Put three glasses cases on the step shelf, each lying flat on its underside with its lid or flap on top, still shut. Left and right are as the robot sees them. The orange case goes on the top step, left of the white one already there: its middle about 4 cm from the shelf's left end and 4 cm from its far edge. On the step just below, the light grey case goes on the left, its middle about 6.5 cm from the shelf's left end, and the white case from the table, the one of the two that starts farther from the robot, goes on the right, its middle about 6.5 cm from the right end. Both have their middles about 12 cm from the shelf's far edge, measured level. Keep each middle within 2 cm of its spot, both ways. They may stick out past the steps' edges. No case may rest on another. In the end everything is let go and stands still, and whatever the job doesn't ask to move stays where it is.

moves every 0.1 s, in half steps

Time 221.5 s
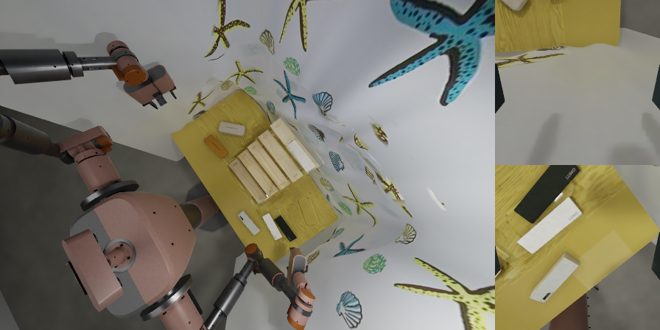C585 R546733163505600500483501402078e503730170 L414695332499600499414498448079e366571286

L506490502e495500497
L521460508503502495500e484498485
L540418511508506488500e464496468
L555372511513510483500e447496452
L558330506517512477500e433500438
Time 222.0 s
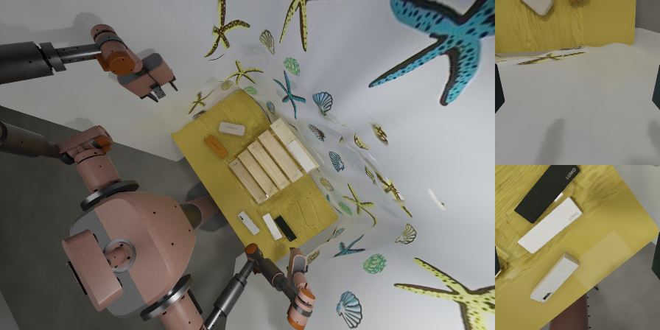C585 R546733163505600500483501402078e503730171 L421681333505600502413506451078e361571282

L549292493519514474500e421506431
L529262473523516472500e412514423
L500242448527518469500e404522416
L463234420529518469500e399534412
L426240393531518470500e399544412
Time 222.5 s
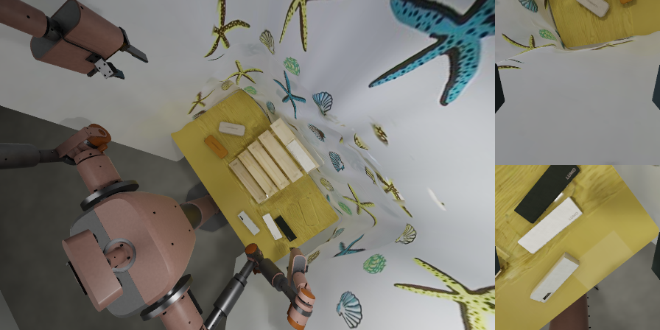C585 R546733163505600500483501402078e503730171 L422615321533592520412538471078e336577261

L387260372533518471500e403554414
L356292354534516472500e406562417
L335334345536514473500e415570422
L326378345534514477500e423572427
L328418353532512480500e435570438
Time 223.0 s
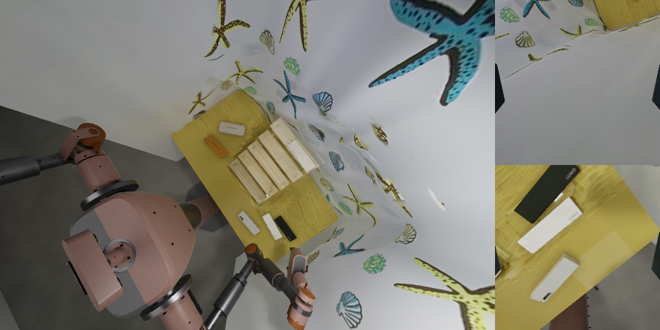C585 R546733163505600500483501402078e503730171 L384572285556574537421561497078e315591243

L343450370528508482500e447566450
L367476392524506484500e457556459
L400492422518504490500e470544469
L439500454510500495500e484526480
L477500481e494512491
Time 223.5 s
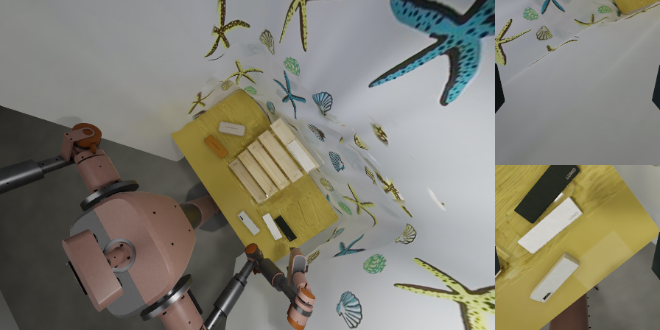C585 R546733163505600500483501402078e503730171 L359568264564562545427567510078e306602235

L494500494
hold
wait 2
L492498490502502497500e495506497
L473490471506508487500e484520492
L445480441513514475500e473536487
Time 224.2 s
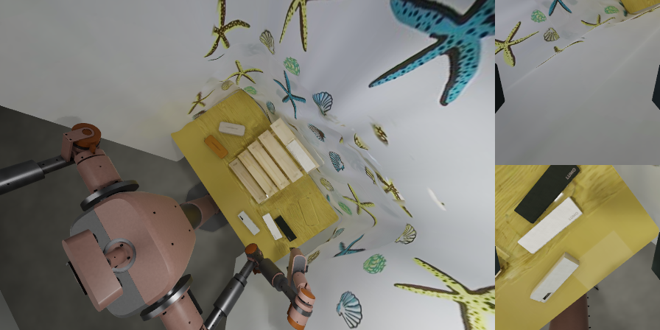C585 R546733163505600500483501402078e503730171 L356566260569557545431571516078e304606233

L413476409523520465500e460554481
L382482380532526454500e450574478
L354500357540530448500e444590476
L325528339550530444500e444606476
L308566326559530440500e447616478
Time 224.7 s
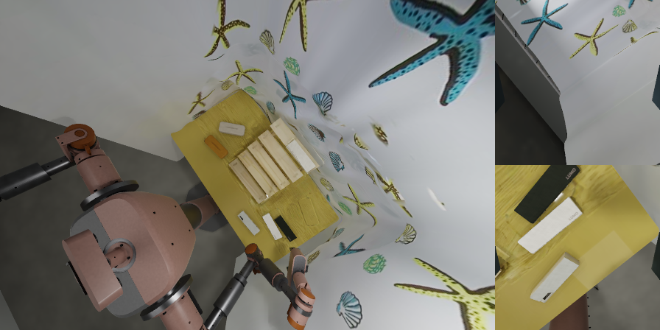C585 R546733163505600500483501402078e503730171 L321567225593508535473579555078e292626228

L301612321566528438500e450630482
L304660328572522439500e456638487
L321704341575514441500e468638491
L351736365575506441500e476640497
L384756391573498442500e485642502
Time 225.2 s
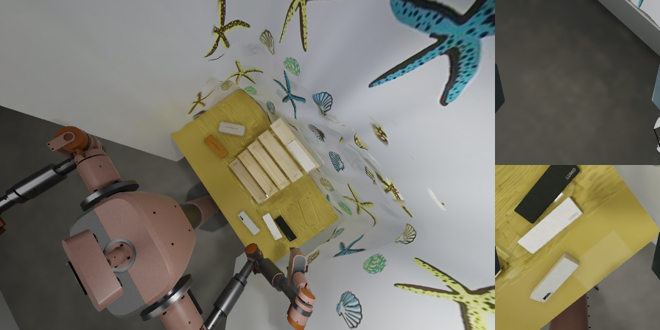C585 R546733163505600500483501402078e503730171 L277613186584446505515532594078e283659226

L423764413568494449500e490630512
L457750442560488450500e493612519
L482716469550488456500e502592515
L499678483540488464500e507576511
L507632493530488472500e507562511
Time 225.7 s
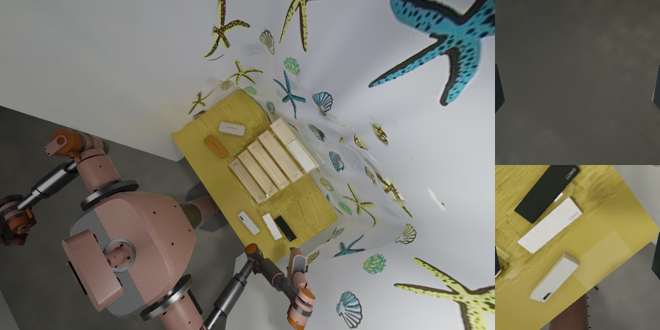C585 R546733163505600500483501402078e503730171 L269668174559422480508481598078e283684229

L508578498518492483500e505536508
L504532500506498494500e503514502
L502506501
hold
hold
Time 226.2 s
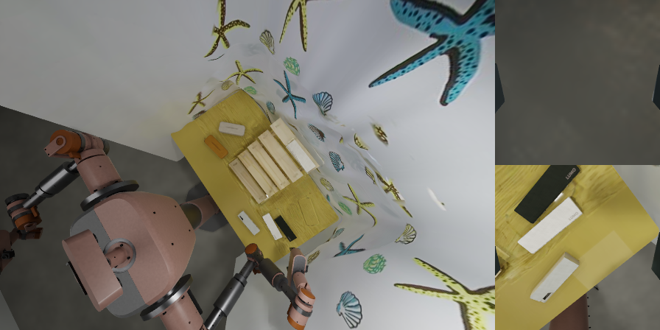C585 R546733163505600500483501402078e503730171 L270675174556420477505476597078e284688230

hold
hold
L503542499511496486500
L507582500522490473500
L514606504527488465500
L519612507528488463500
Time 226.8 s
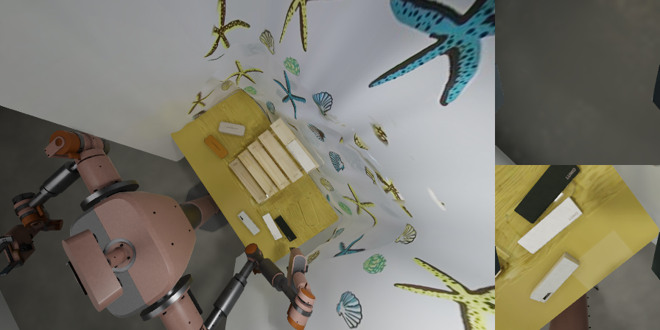C585 R546733163505600500483501402078e503730171 L272690175542415469494463593078e285694231

L534640517537486450500e506552525
L548666526543486440500e506566535
L560674540543486432500
L572672548543488432500
L585662556545492434500
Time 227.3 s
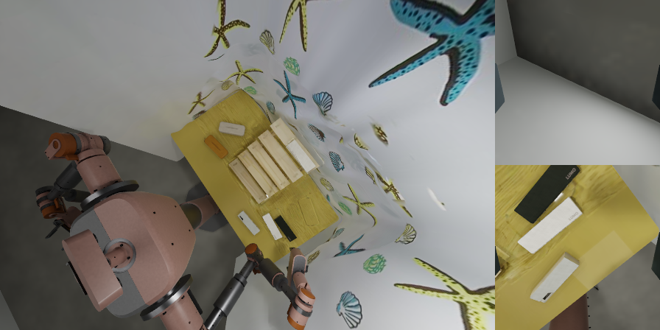C585 R546733163505600500483501402078e503730171 L284727182506418443461446575078e288708236

L594656565545494434500e522574552
L605646574545498434500e524574560
L611636582545502436500
L621622586548504440500
L627614590551506442500
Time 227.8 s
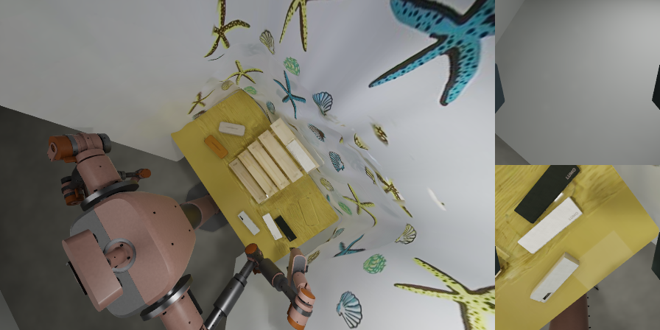C585 R546733163505600500483501402078e503730171 L314766202466460415429452551078e297728250

L636602596554508449500
L643592600555510454500e557570563
L649578602558510461500e565570565
L652568604563510469500
L657558604566506478500
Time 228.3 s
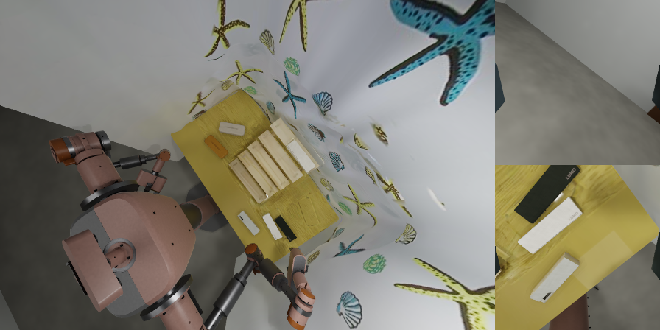C585 R546733163505600500483501402078e503730171 L350787228453520414418454534078e314745263

L660550606570502487500
L661540609573498494500
L658532610575496498500
L655520618577488494500e617536565
L652510623576482489500e609524571
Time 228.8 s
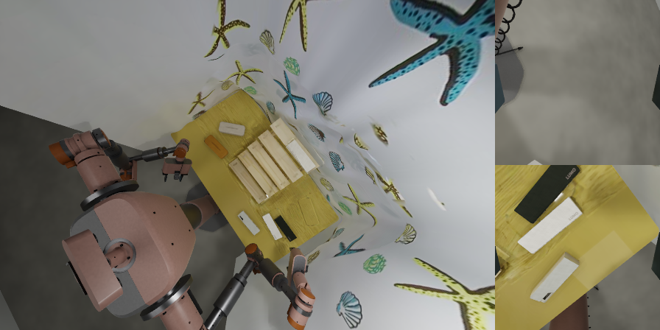C585 R546733163505600500483501402078e503730171 L386796253457567439417444498078e341757275

L650496626571476481500
L650488626569472477500
L651480624562466473500
L650476619556462472500
L643478610546458472500
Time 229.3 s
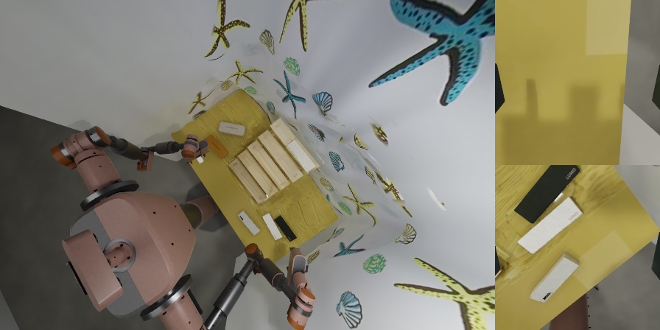C585 R546733163505600500483501402078e503730171 L427793288487598484420480444079e365758289

L638482604539458475500
L631488607534452479500e571486538
L627494609531448482500e571482538
L611502606526452486500
L595506603521452490500
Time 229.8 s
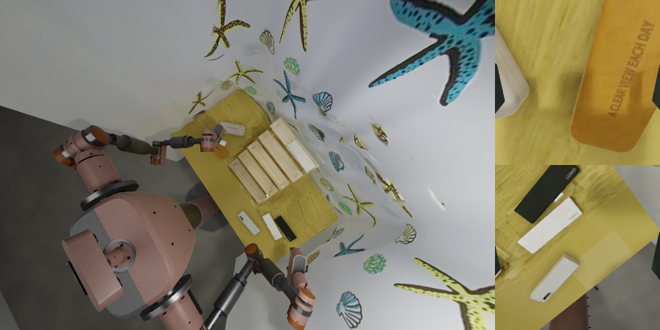C585 R546733163505600500483501402078e503730171 L458792315504599511452512413079e382755297

L571506586514460492500
L555506570511468493500e537480535
L538506552508476495500e522484540
L528504546507482497500
L521504537504484498500
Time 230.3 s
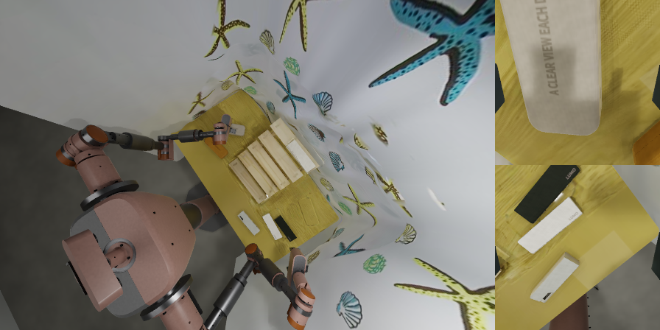C585 R546733163505600500483501402078e503730171 L469794330504598520476521405079e390751303

L519504533504486498500
L512502519503492499500e505492522
L504500505e500494519
hold
hold
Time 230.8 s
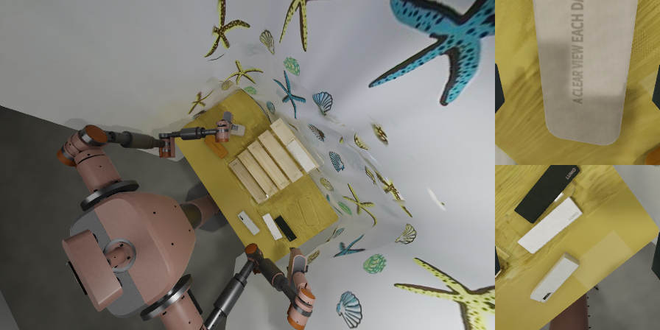C585 R546733163505600500483501402078e503730171 L471794334504597522481523404079e392749306

hold
L502516497
L503532495
L503536499
L504532505e490498520
L506528506e491496525
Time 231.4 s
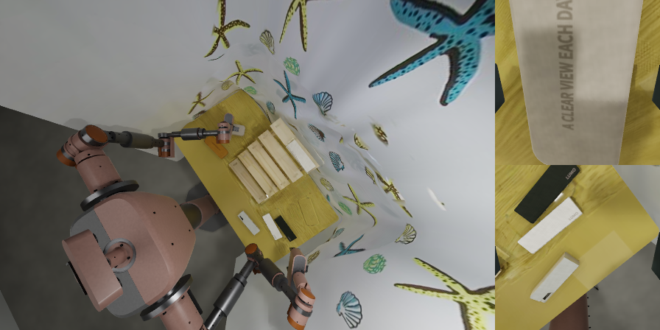C585 R546733163505600500483501402078e503730171 L472801334504597522482522404079e391750306

L501530506
L503526507
L501526506
L500518504
L498510503e492498516
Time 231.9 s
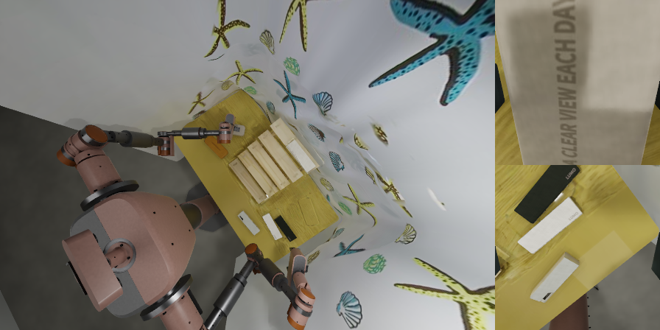C585 R546733163505600500483501402078e503730171 L473806335504597522481523404079e390749308

L500504500498500499460e495498516
L499502502500500500460
L500500500500500500460
L500500500500500500460
L500500500500500500460
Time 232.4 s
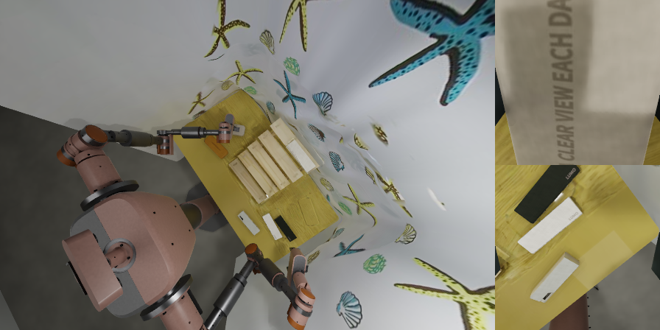C585 R546733163505600500483501402078e503730171 L473807335504598522482522404070e390749310

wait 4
L503474499
L503448499500502500490
L516408494499508497490
L527380491501514498490
R500520512502510497486 L541366488502520497490
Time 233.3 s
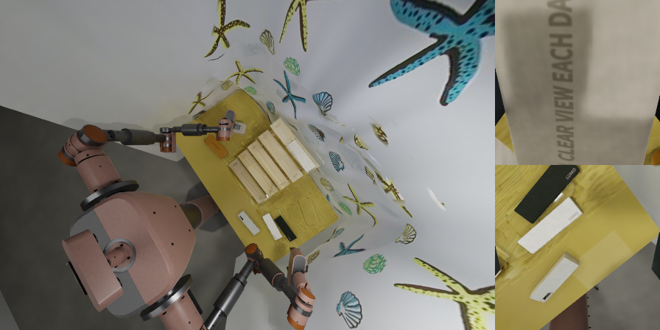C585 R547734163506600500481501402074e501731171 L476788334505597522475522406070e396745313

R502542523504520493486 L548364483500522496490
R492576542510532492495e408538508 L553366477500526496490
R486598552514542492500e389554489 L557366474502528497490
R465612556516540501500 L561374463501532498490e578430526
R451614554517540506500 L568380453499536497490e580422523
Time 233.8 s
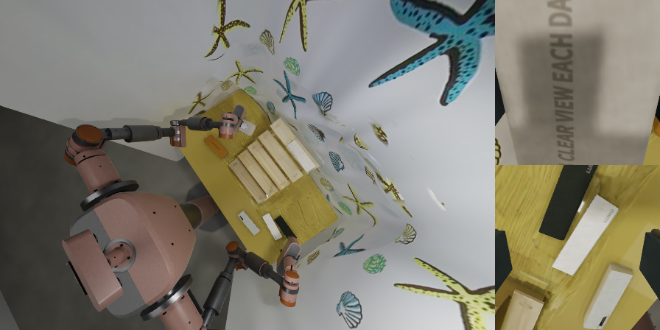C585 R544755175513599508448513416065e479741169 L490755326513597519452523415070e415731317

R441612552518540509500e401558432 L580400437501538498490
R435610551520538510500e401552425 L590420425501538498490
R434610548521536508500 L601448415500536500490
R438610546520538506500 L605466413501532503490e572414480
R453596537514532504500e411520434 L593490424501524503490e558422487
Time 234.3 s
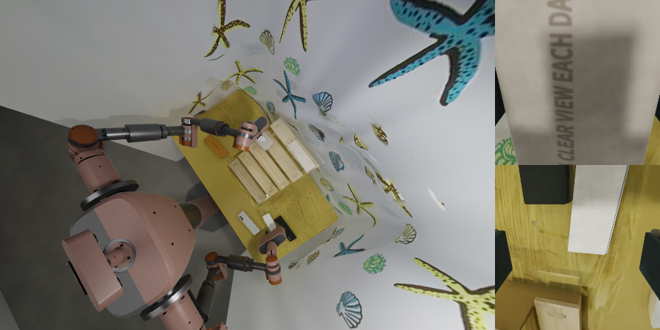C585 R530781188513597522420523445065e454751154 L514741306518597514428522434070e433713314

R466586531509522501500e436512445 L580504442502520501490
R485568519504512500500 L552522467502512501490
R492554512502504501500 L535534482502506501490
R498528503e501510472 L516524494e504482512
R497508501e508510477 L504508498e502484520
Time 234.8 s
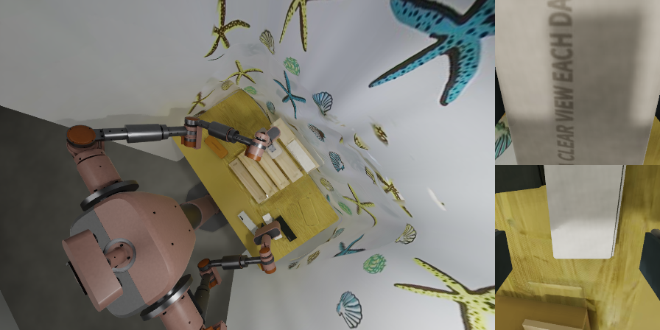C585 R528794192515596524416525453065e445752146 L524746300517598513422522441070e438706312

L500498504
hold
hold
hold
R497512501 L497506501
R493522500 L494514501499502502490
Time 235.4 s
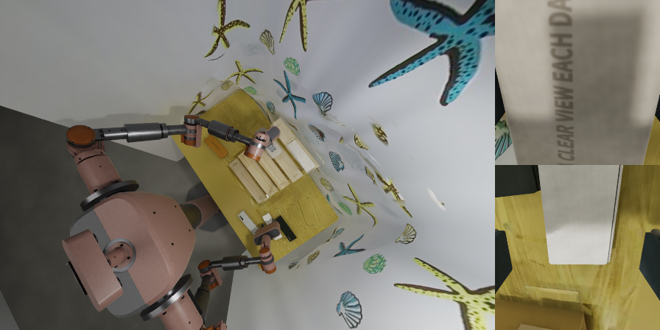C585 R527795192515596524416525452065e446753143 L524746300518598513422522441070e438705313

R494528501e510512459 L494516501
R500528504e522518450 L497514501e495490523
R506530502 L500510500e497486524
R506530506 L500506504
R504528505e524510463 L501504503500500500514
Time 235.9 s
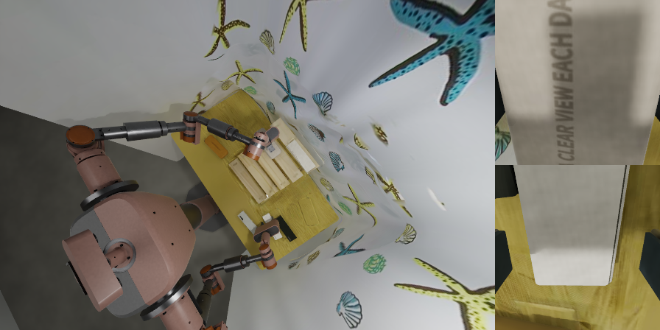C585 R527802194515596524415525453065e448755137 L523750300517598512422521441071e437704316

R505526503e531514451 L500502500500500500510
R507518497 L500500500500500500507
R502510501
R500504500500502500460e514504478 Le498492511
R500502500500502500460e514504478 Le498492511
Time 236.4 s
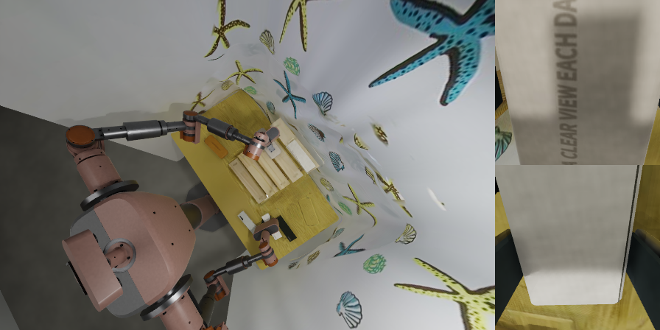C585 R527806194515596524415525453050e452757130 L523750300517598513422521441081e437703317

R501502498498498499460
R500500500500500500460
R502500501500500500460
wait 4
R497476498 L495476497
R495452497 L490452494
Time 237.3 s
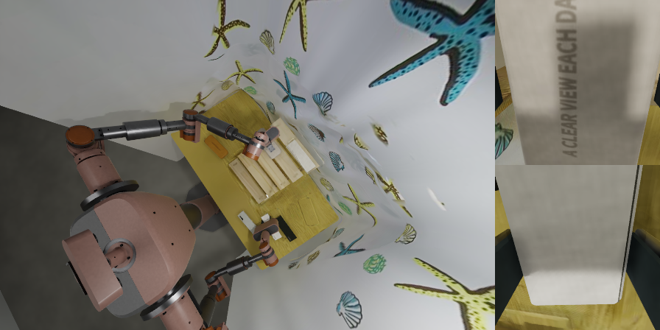C585 R526804193513596523415523452050e455757130 L523747300517598513422521442081e437703318

R499422516e539502510 L458456480506510494500
R505402537e560500529 L428470468511518490500
R513396570 L399512462514524485500
R517400589502496497490 L386544459518528483500
R518404606502494497490 L380568457519526486500e408620499
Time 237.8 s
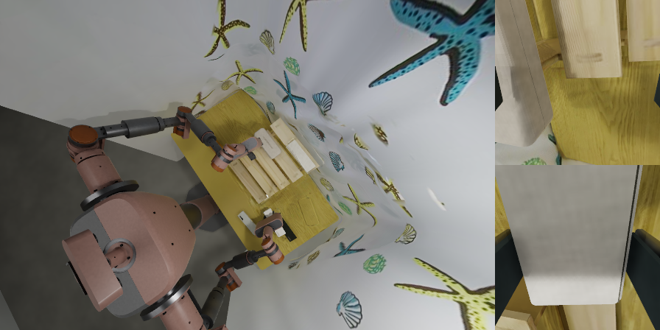C585 R528783204515596523416524452050e467756141 L505745292529594519417535457081e427713325

R518408609e592464587 L385572458517522485500e404626477
R517410611501494498490e596456580 L390582456516510489500
R520412607499490497490 L394590459519500493500
R521414606499492497490 L402600478517476504500e391626355
R517412611501492498490 L408608496512450515500e420582373
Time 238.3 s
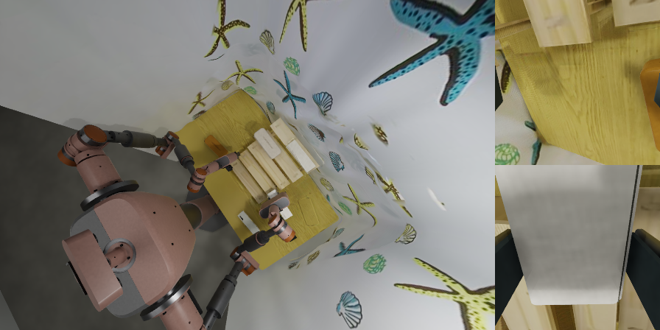C585 R533761231514596524418525448050e486744163 L478766284537587534418547467080e401746305

R521418613503492499490e576422574 L414594535497452519500
R524422615503492499490e580414568 L412580565484462518500
R532434613498492499490 L408568581478472512500e394532506
R536440615500494500490 L407562579475482506500e380528509
R532460603 L419556560477486502500
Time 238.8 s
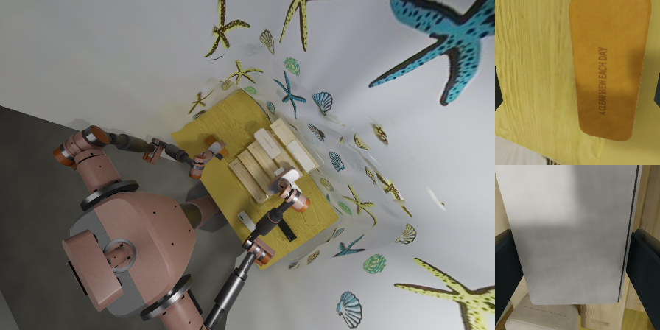C585 R540744259512596525421525444050e501722182 L456785299515594531428532438080e378755299

R530478588500496500490e539420539 L431552546483492501500
R522506559e531450518 L451546525490496501500
R518524535 L461540513494498501500
R509518515 L479522503
R502506504 L492508502e489502491
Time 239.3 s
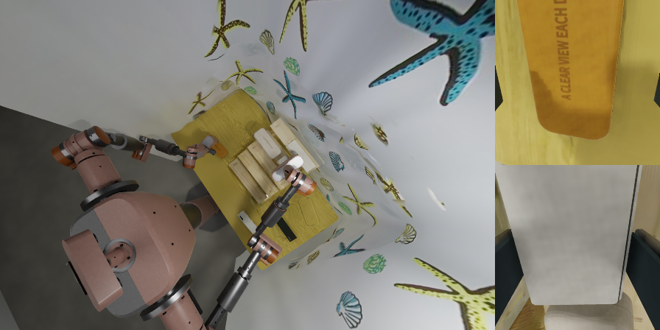C585 R544746273511596525422524442050e506710188 L445795305513596523431526433080e362757303

Le498502489
hold
hold
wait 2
R502508501 L506510502
R503516502 L510522504
